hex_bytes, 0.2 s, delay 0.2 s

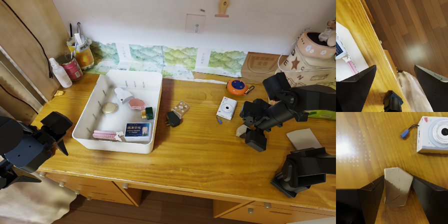R 275 549 318, -33 93 14, 41 1 91, 44. L -275 403 142, 22 97 -14, -53 0 -85, 70. Camera 566, 0 81 59, 100 0 0

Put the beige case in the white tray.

8417FD7B4800800800FFF8008008008008008002E5
